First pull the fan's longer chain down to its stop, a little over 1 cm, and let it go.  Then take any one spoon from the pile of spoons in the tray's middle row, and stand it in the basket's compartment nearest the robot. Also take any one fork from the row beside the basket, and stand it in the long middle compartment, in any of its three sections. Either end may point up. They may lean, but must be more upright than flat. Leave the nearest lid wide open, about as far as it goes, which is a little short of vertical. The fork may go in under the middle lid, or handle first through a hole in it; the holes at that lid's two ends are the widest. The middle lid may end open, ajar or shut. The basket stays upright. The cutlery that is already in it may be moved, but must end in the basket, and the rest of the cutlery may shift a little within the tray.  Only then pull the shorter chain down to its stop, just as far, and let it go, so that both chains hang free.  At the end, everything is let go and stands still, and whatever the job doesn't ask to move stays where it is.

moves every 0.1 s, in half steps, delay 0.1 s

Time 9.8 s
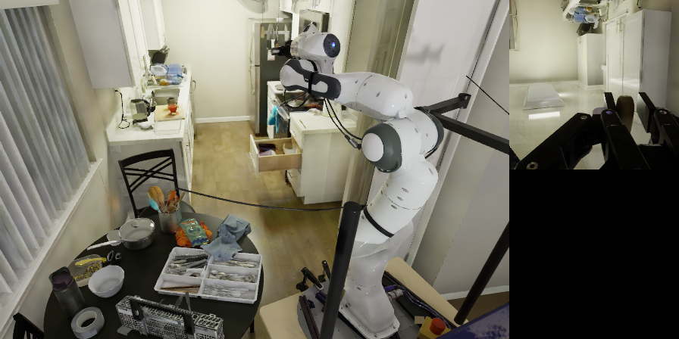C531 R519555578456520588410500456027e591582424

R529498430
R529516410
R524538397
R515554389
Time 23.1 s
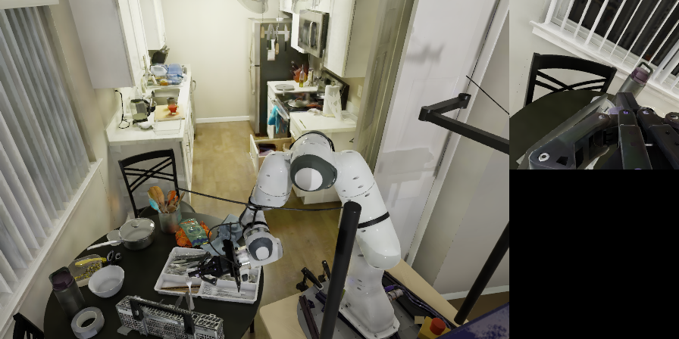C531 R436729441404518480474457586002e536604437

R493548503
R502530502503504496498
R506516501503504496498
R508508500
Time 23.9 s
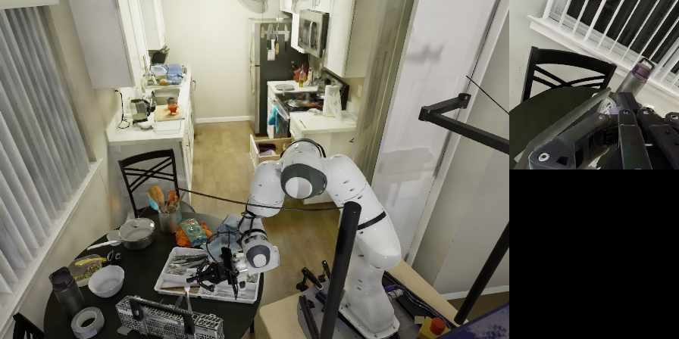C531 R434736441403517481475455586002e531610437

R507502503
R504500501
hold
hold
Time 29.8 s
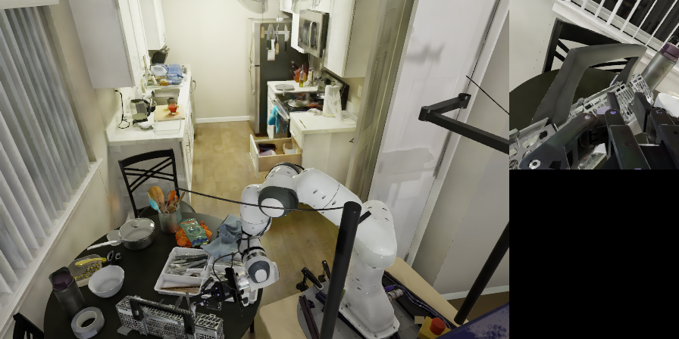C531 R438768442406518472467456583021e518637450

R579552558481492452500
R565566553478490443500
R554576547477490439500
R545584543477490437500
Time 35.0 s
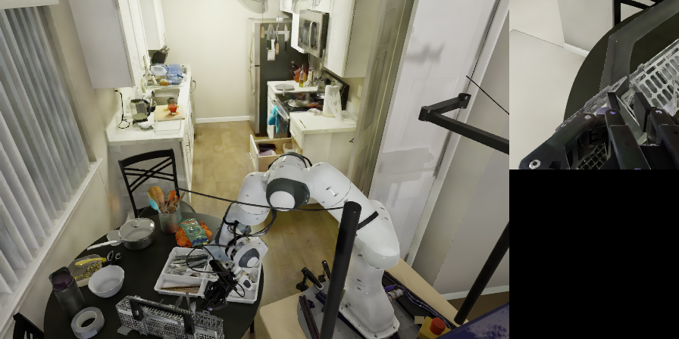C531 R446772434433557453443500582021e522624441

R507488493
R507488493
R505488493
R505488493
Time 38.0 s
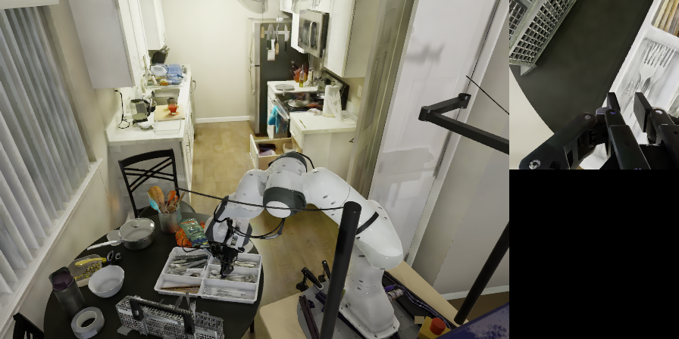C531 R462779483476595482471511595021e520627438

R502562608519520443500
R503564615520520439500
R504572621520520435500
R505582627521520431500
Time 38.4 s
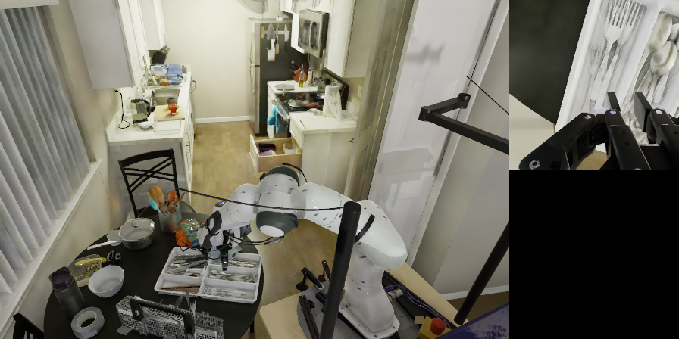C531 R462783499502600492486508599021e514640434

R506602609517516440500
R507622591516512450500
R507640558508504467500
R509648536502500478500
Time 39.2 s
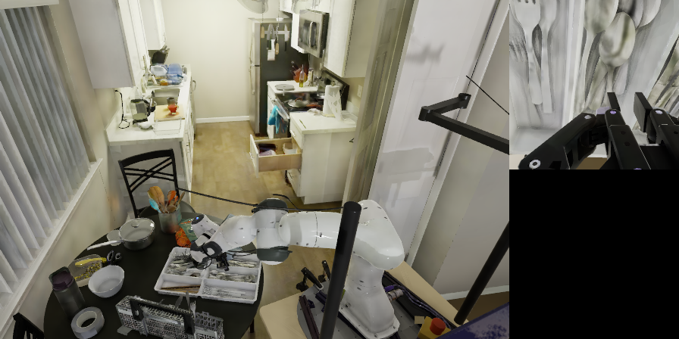C531 R464805516534594504499496600021e513676444

R500516498490498498500
R507518495490498498500
R509518498492500499500
R508514500494500499500
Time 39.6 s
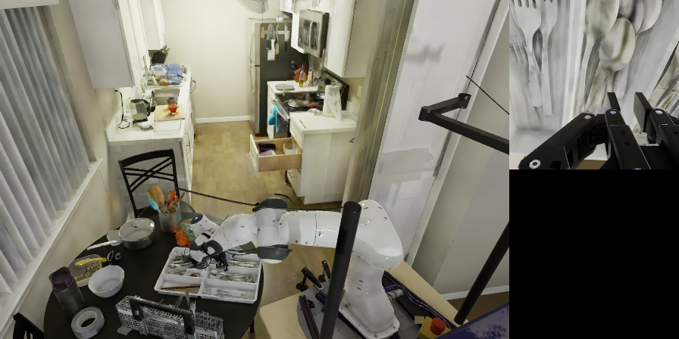C531 R463806516534594502499499600021e513677447

R504510499
R503506496
R499502496
hold
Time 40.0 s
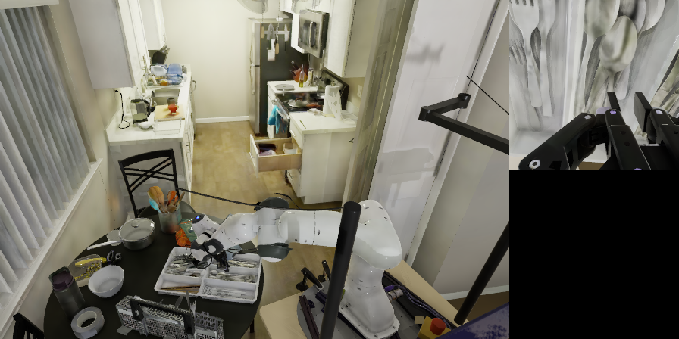C531 R463808517534594500499500600021e514678449

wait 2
R504498501
R504498501
R504498501
R504498501
R504498501
R504498501
R514514501500496498500
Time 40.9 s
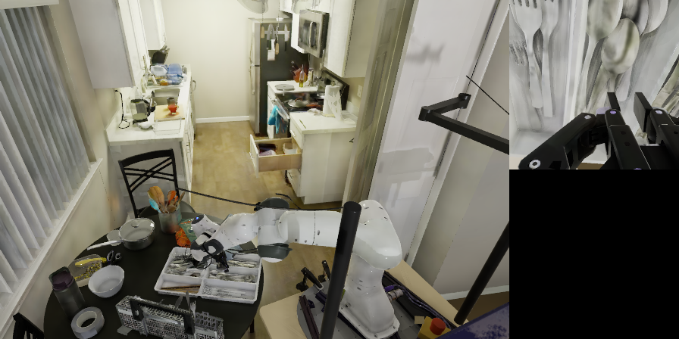C531 R463808516534594500498501600021e514679448

R524528502500492498500
R522540502502492498500
R516548503502494500500
R505550505504496503500
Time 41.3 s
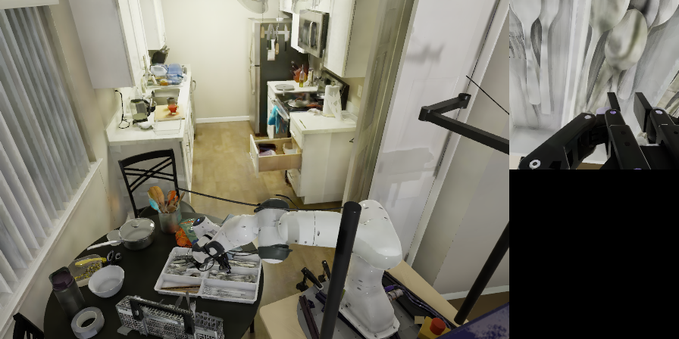C531 R466811516536593500496502600021e514680448

R495550505503496505500e516530525
R487544506503498507500e516528532
R480538506503500507500
R478524510500504508500
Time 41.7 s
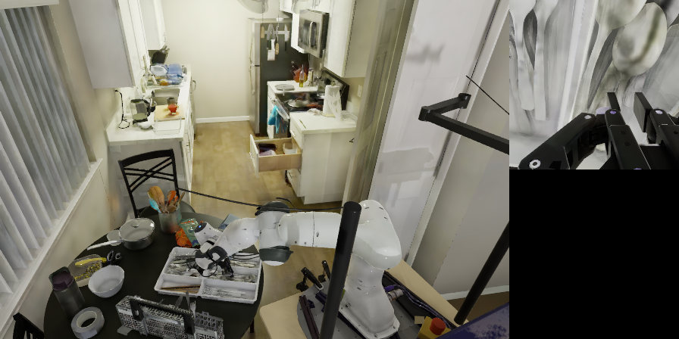C531 R469817515538593502492501600021e515683449

R477516512502506509500
R480512510502506509500
R480512508503506507500
R483512505503504507500
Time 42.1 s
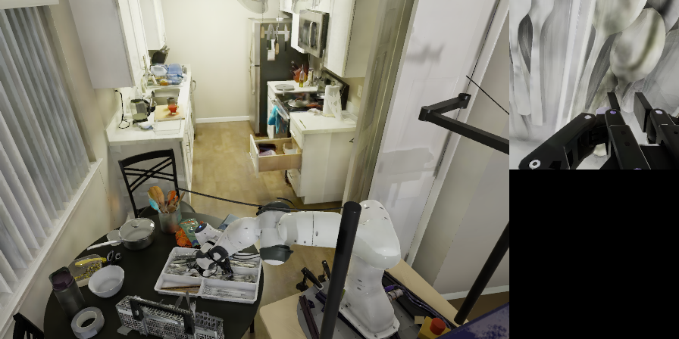C531 R469818516537593502492501600021e516684451

R483512505503504507500
R487510506501504506500
R491508504
R495504503500502502478
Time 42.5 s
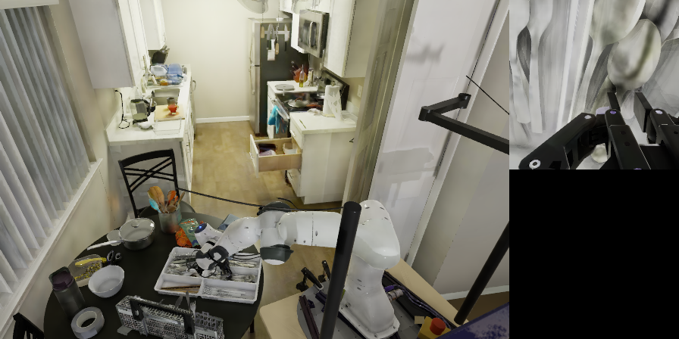C531 R467819516535594502493500600021e517685452

R498502502500500500478
R498500500500500500481
R501502496500500500490
R503502496500500500490
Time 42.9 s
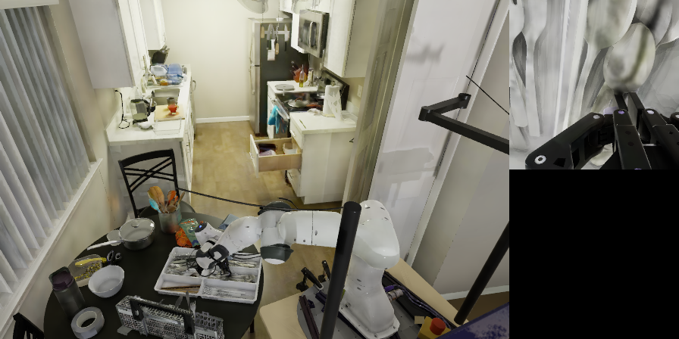C531 R466819517534594502494500600009e517686453

R503502496500500500490
R503502496
R503502496
R503502496
R503502496
R503502496
R503502496
R503502496
R503502496
R503502496
R503502496
R503502496
R503502496
R503502496
R503502496
R503502496
hold
R503502496
R503480496
R503460496
R499410471
R496362446
R494318422
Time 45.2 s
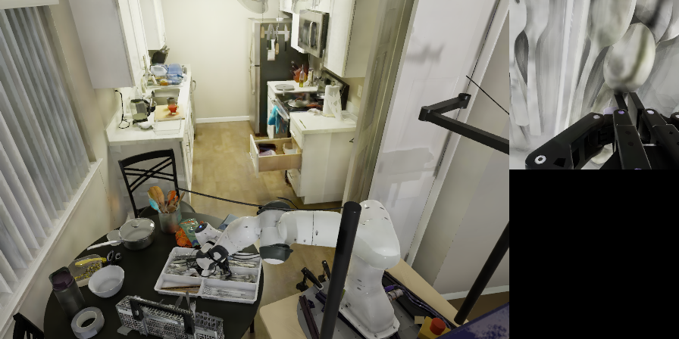C531 R466817516534594504494498600009e515681450

R496292404
R505284395492500499490
R518286393492502499490
R525300387486498510490
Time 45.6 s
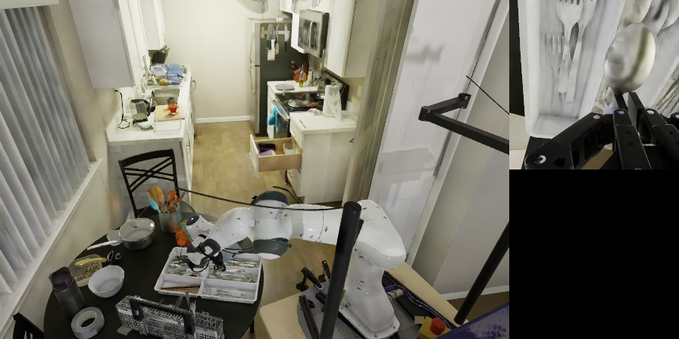C531 R460793505533594506493496600009e511660436

R528312383482494519490
R526342383477490534490
R524366384473486548490
R523392388470482560490
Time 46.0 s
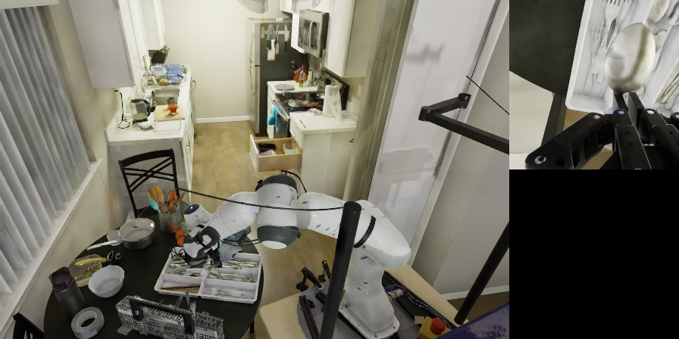C531 R458771490523597504489499599009e515636424

R523408388467478565490
R521422398469478565491
R519428412472478562491
R513434431475480558491
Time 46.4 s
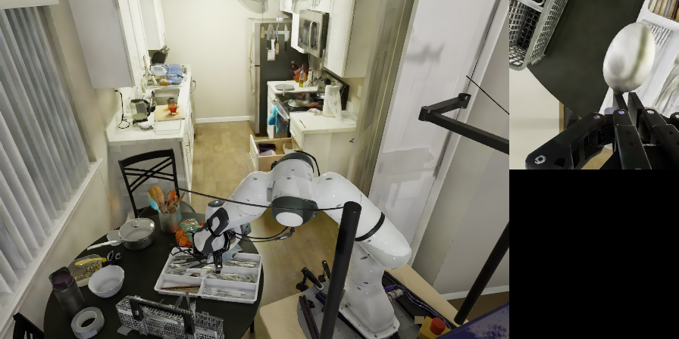C531 R458764474493599492478507597009e525618424

R506438448477482555491
R500442457482482552491
R495448462484484552491
R489450459484482554491
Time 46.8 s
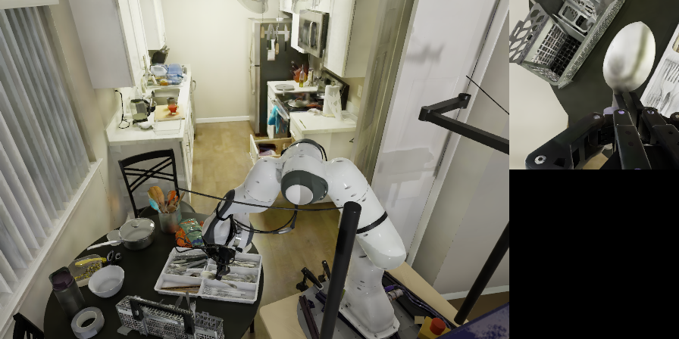C531 R459761463469593479468510594009e531609433

R488454455483482556491
R484452446478478565491
R481448441476478573491
R477448439475478579491
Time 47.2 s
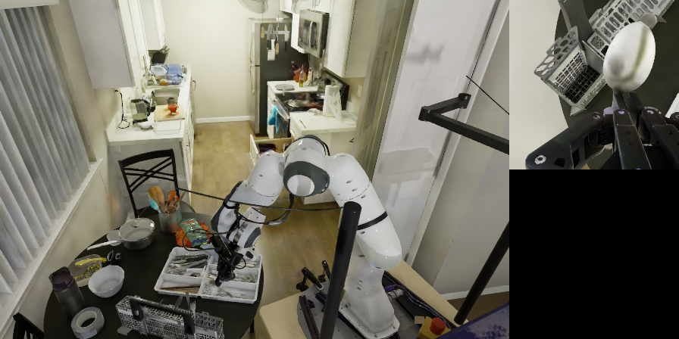C531 R459759454450580467456510589009e533608438

R477450439476480583491
R472468442482484572491
R469490447486488563491
R463512456492492541491e465556536
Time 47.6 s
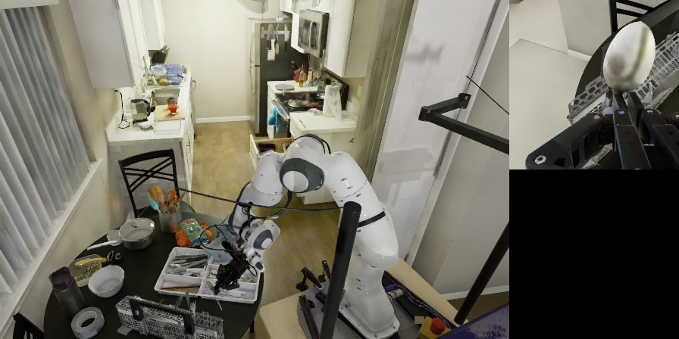C531 R457756441431553451444504583009e532610444

R458526466497498526491
R457516488499500516491
R460500507499502514491
R466486520502504513491
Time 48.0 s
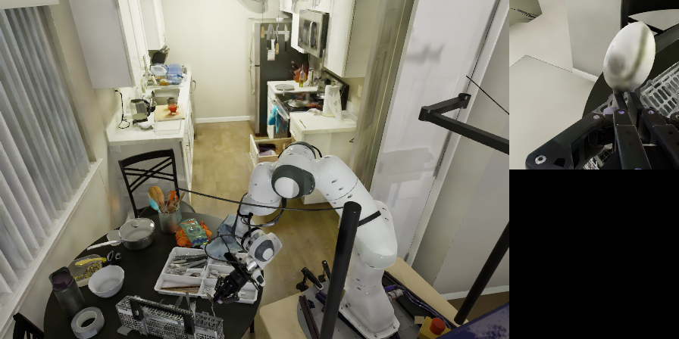C531 R456761433428544446441501580009e527617447

R472480529502504513491
R476478528502504511491
R477478526500504510491
R481482523500504508491
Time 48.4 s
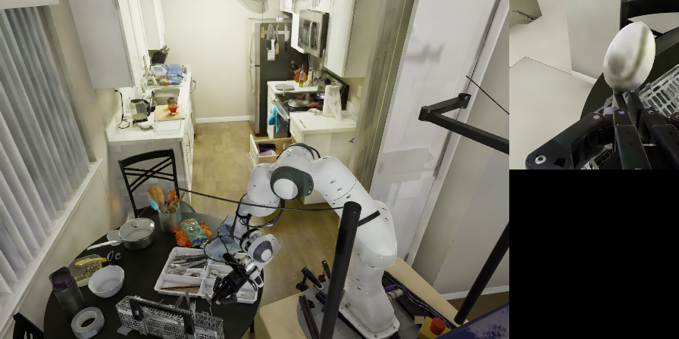C531 R454761433427543447441499580009e527618447

R489488516501504506491
R497494507
hold
R503500496
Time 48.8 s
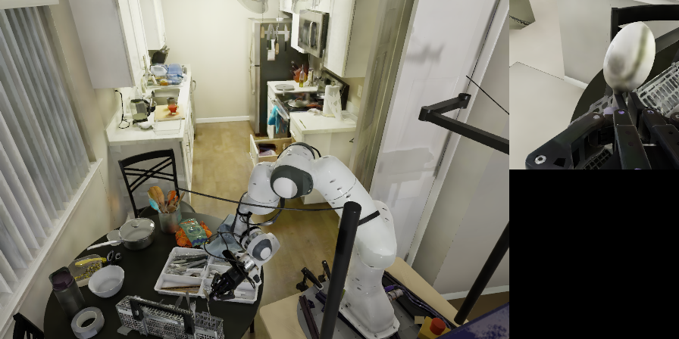C531 R451759436424540448442497582009e527618448

R505500497
R505500497
R505500497
R505500497
R503500496
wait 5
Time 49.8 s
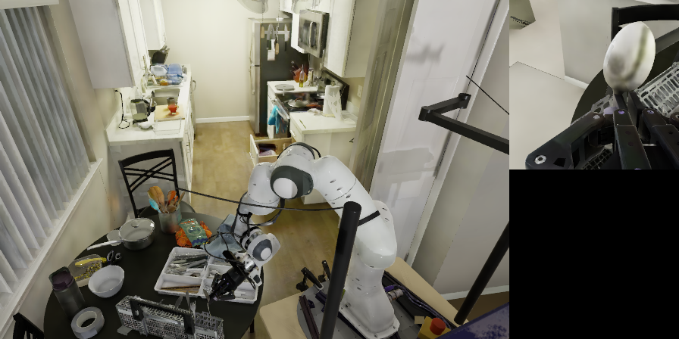C531 R452760436425540448442497582009e527619448

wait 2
R500530502
R500562502
R498594500
R494620501500498498491
R488626500503498494491
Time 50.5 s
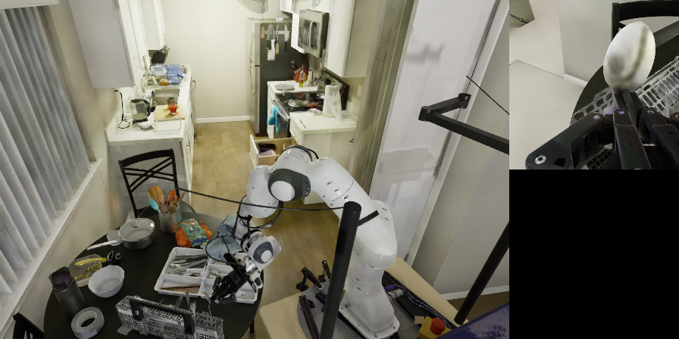C531 R453765436425541449443497582009e525622449

R484622499503498493491
R478608496506498491491
R477598494508498487491
R481584494508498489491
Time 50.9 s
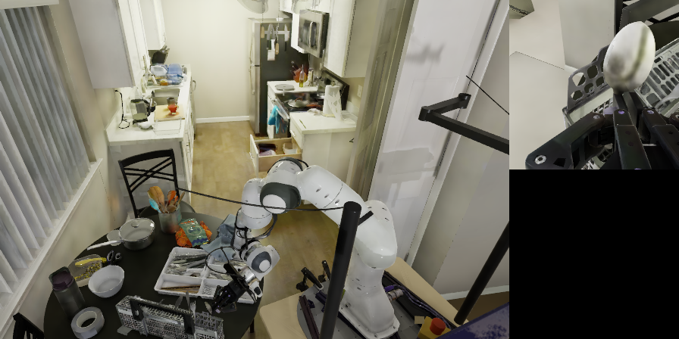C531 R452781435426544449442497582009e519634449

R484570497506500491491
R490552500503500494491
R493540505503500494491
R495532505
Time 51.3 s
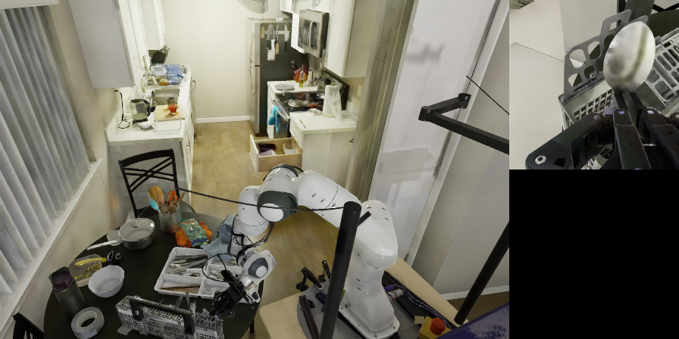C531 R451786434427546449442497581009e516639448

R495526505
R495524505
R495522503
R496520501
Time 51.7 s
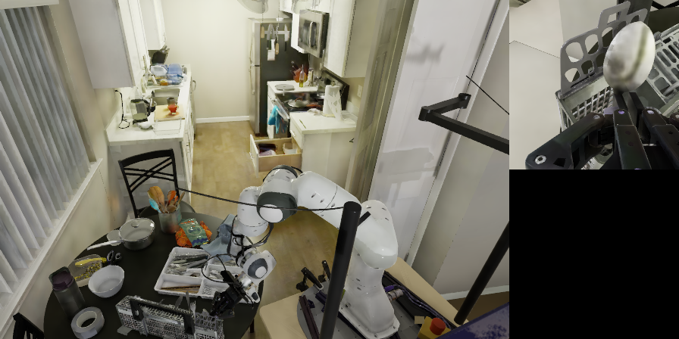C531 R451787435428547450442497581009e516640448

R496514497
R499508496
R499504496
hold
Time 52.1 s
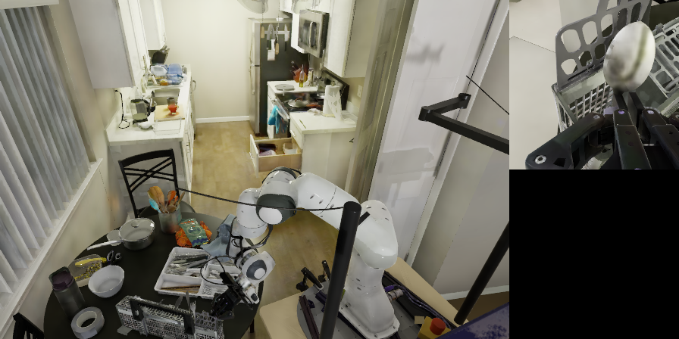C531 R451790435428549450441497581009e516642448

hold
R500496502
R502496502
R502496502
R502496502
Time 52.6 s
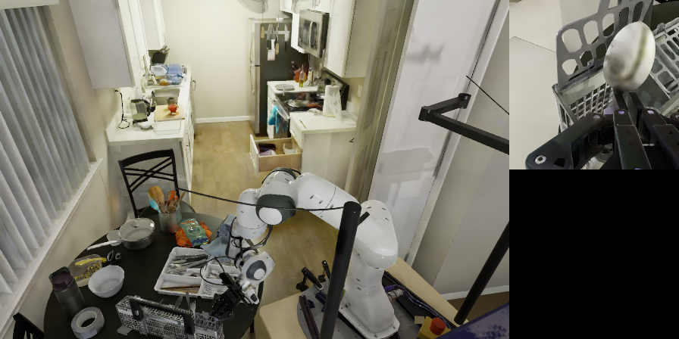C531 R450790434428549450441497581009e516642448

R502496502
R502496502
R500496500
R500496500
R502494498500500500523
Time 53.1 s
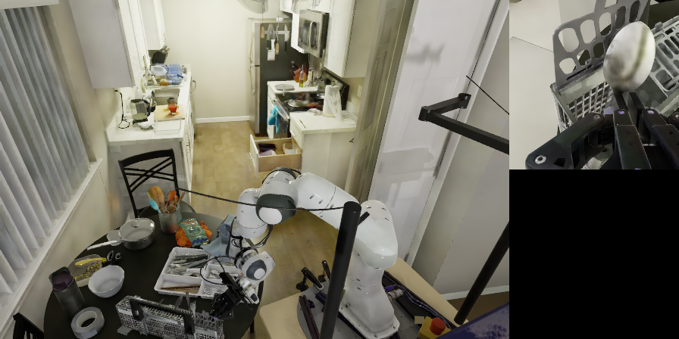C531 R450790435428549450442497581009e516642448

R504494501500500500523
R504494501500500500522
R504494501500500500513
R522476512
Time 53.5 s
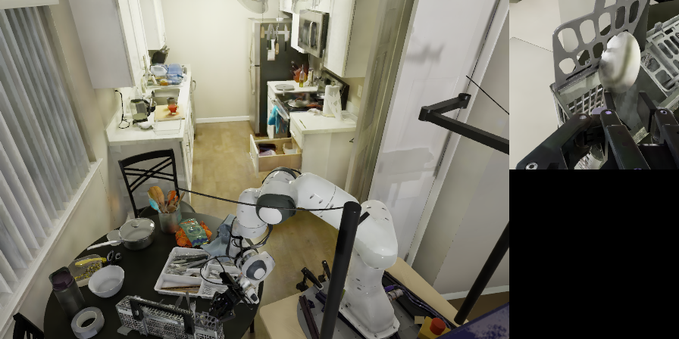C531 R450790435428549450442497581030e516642449

R542456524
R560438536
R571424544
R555434533
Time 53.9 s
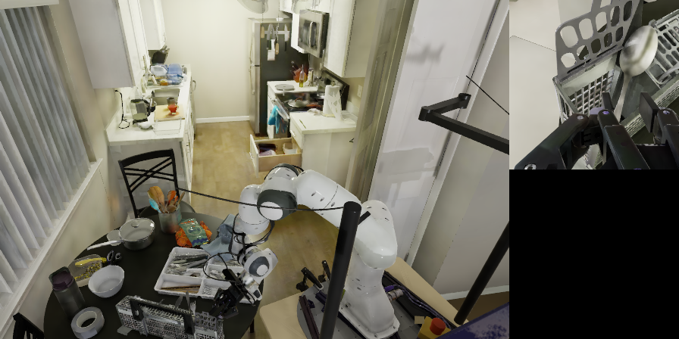C531 R455787439428550451443498582032e517638450

R536450515
R521466498499496506500
R512480488499494504500
R510486488499494504500
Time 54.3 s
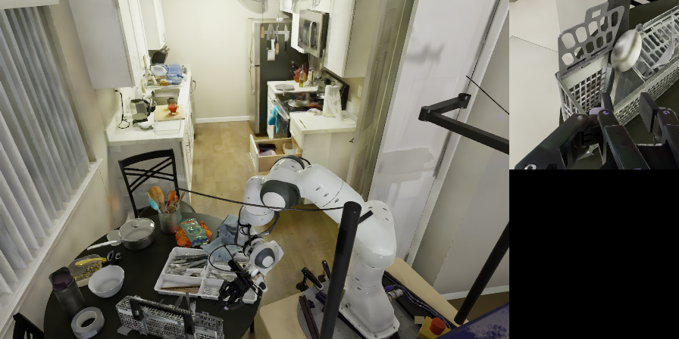C531 R459782443428550452444498583032e520632452

R508488491499494504500
R505488495
R504492499
R502494498
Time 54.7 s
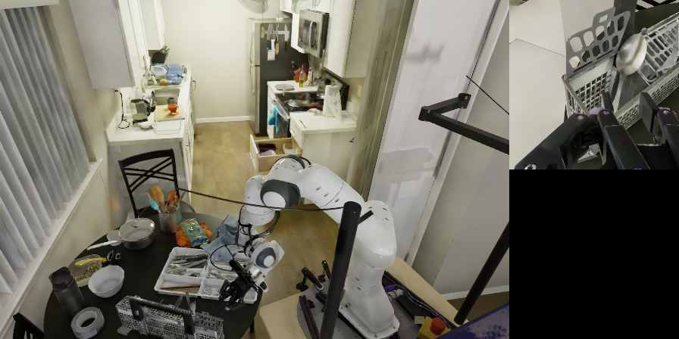C531 R460780442428548450442498582032e521632452

hold
hold
hold
hold
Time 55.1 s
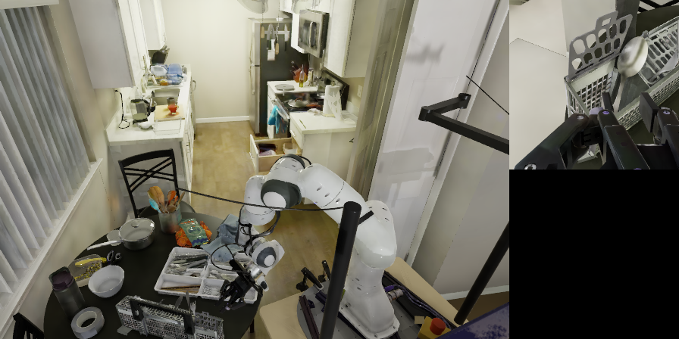C531 R460780441428548450441498581032e521631452

R499502504
R499502504
hold
hold
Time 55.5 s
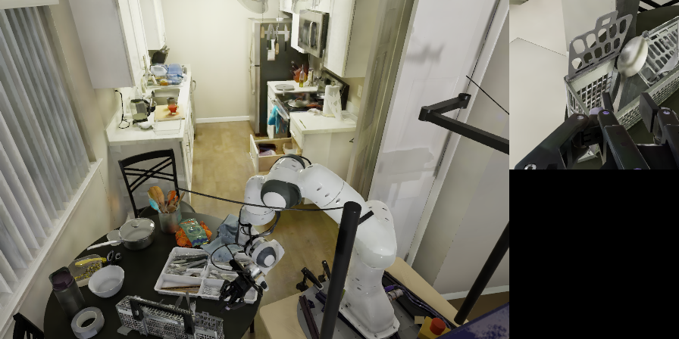C531 R461780441428549450441497581032e521630451

hold
R497440506512498502500
R494376511526496505500
R493318515535494507500
R495280515542492506500
R502264513544492506500
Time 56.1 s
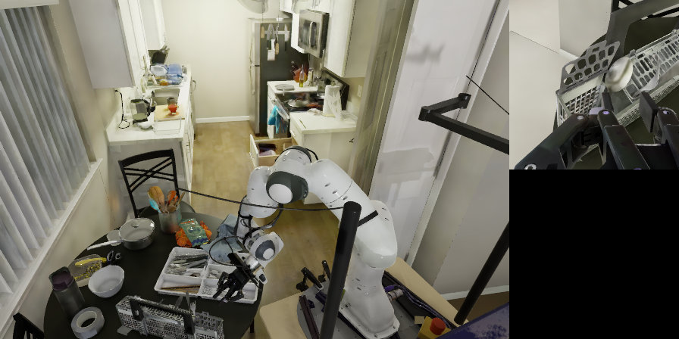C531 R458766444428551453440487579032e527619448

R510264510544492506500
R514268511544492506500
R516274511542492506500
R517276517542494504500
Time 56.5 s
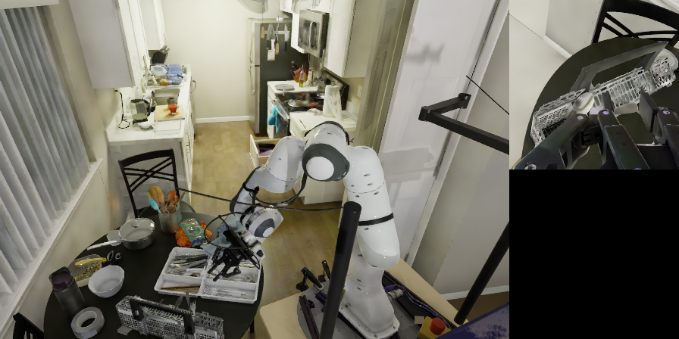C531 R456733446428558461436467570032e550595438

R516278521542496506500
R519278528544496504500
R522280533546496505500
R527284542550498503500
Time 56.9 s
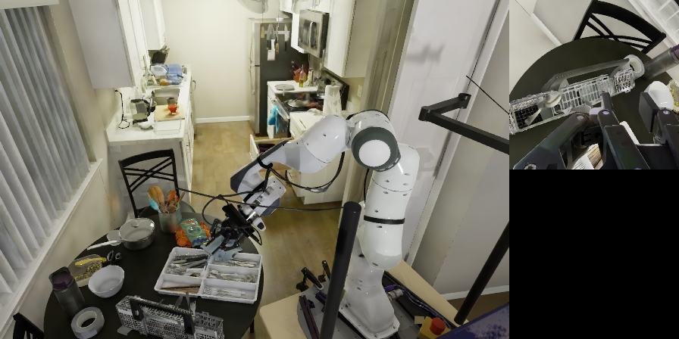C531 R456701451429564471434451557032e578584432

R530292546550500503500
R526350533536502503500
R532354547538504503500e613514452
R539352564547504501500e598520431
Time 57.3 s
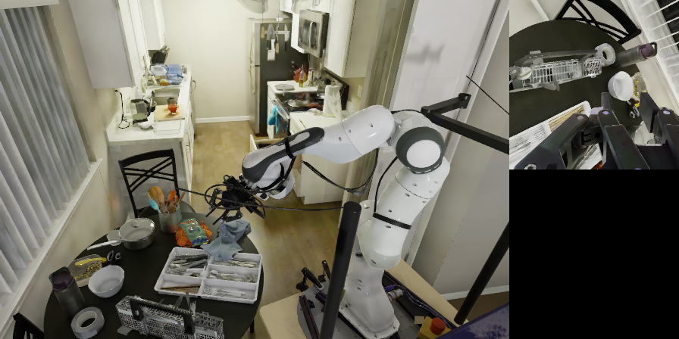C531 R459673456429568485433439541032e601583427

R543332583557504499500
R550316589562504497500
R558312594562504493500
R560312601565506492500
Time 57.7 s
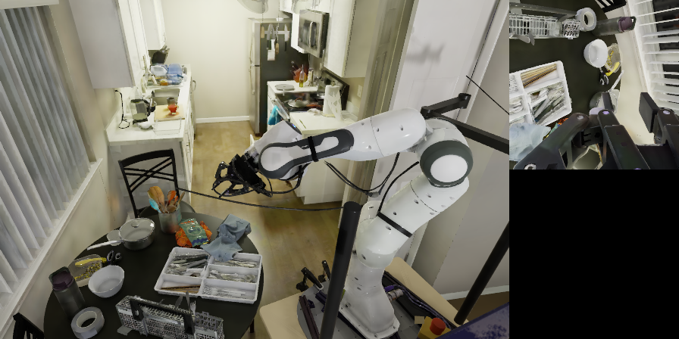C531 R465649468429570506432430521032e613586416

R563320610565506490500
R564328614567506488500
R565336618568508486500
R567340622570508483500
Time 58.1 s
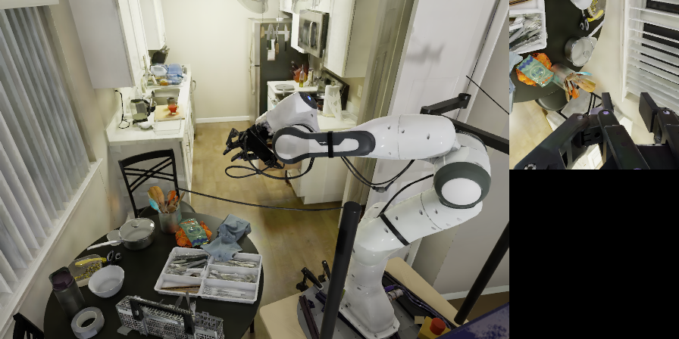C531 R477620487432564536430429495032e618591402

R568342627573506481500
R567342629573506481500e467500471
R565338628575506481500
R563336632574506483500
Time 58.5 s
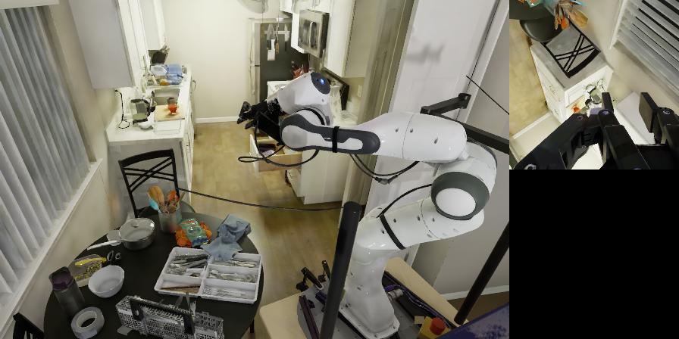C531 R488601504438554558425439476032e616593395

R562336634576506484500
R562336636576506484500
R559336639576506484500
R557336643575506481500
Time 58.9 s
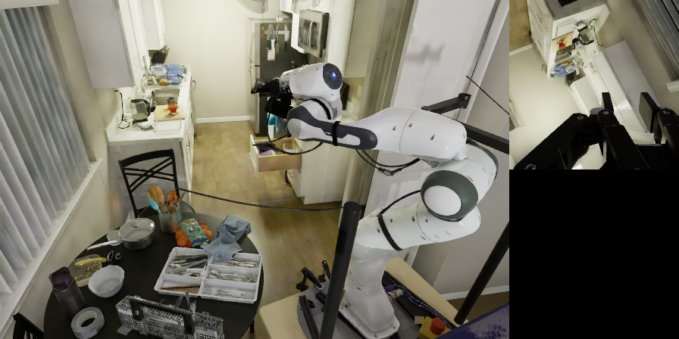C531 R502575524445528579419459458032e611592395

R554334645575506481500
R554332646575506481500
R552332648577506482500
R551332650577506482500
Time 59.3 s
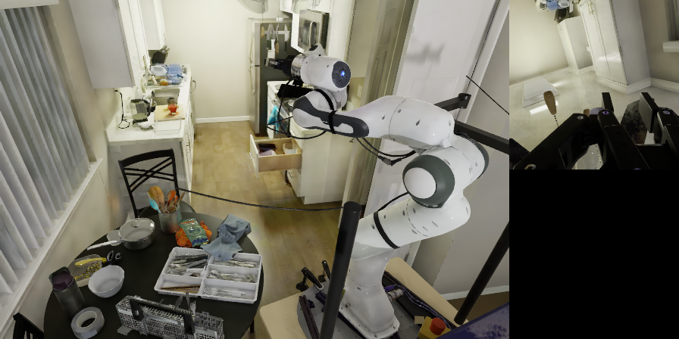C531 R514552542449500586415482450032e605588402

R527378615556506486500
R501422580534504490500
R480456543518500493500
R476468520511500494500
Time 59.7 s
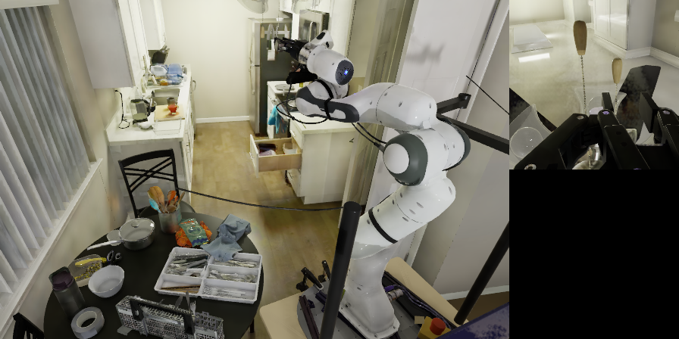C531 R520540555451485586414496450032e600584412

R482472511509500496500
R484476509507500495500
R488484512505500497500
R492492513
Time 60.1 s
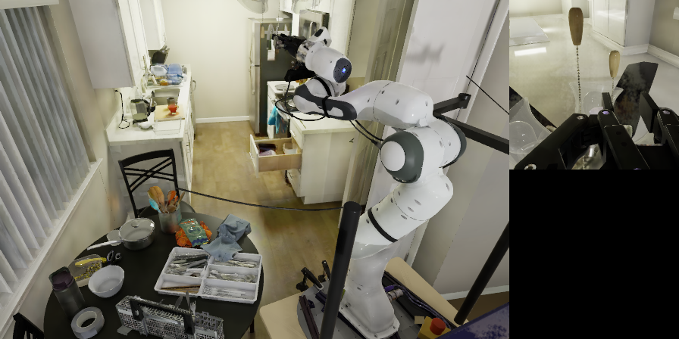C531 R518537555450483585414499449032e599584414

R494498509
R497500506
hold
R503500496
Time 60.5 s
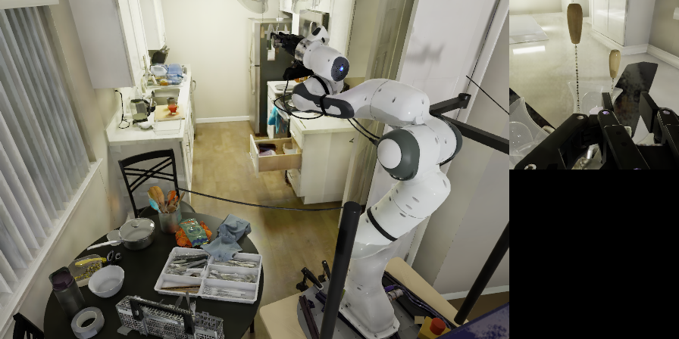C531 R517537557450483585414500449032e598583416

R505500497
R505502497
R505502497
R503502496
R503502496
R503502496
R503502496
R485502524
R468502551
R453502575
R444498591
R444494593
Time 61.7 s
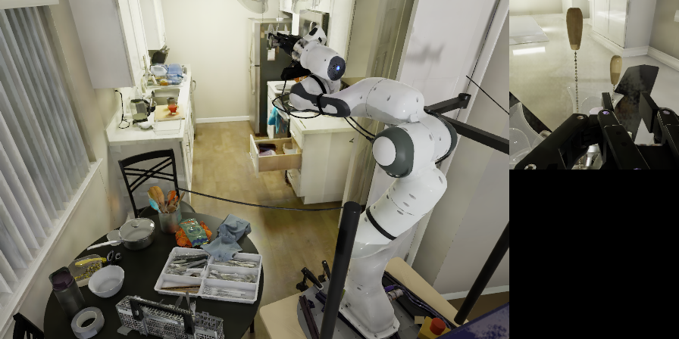C531 R514538561450484585414501450032e595583420

R449490588
R455486579
R458486573
R467486555
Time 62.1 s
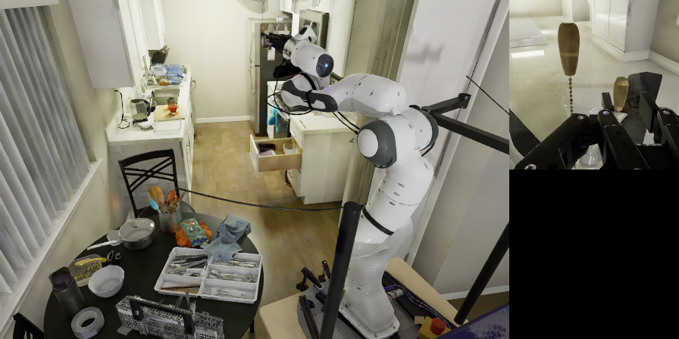C531 R507538573450484585414501450032e589582431

R477486538
R485488524
R491490515
R492492511
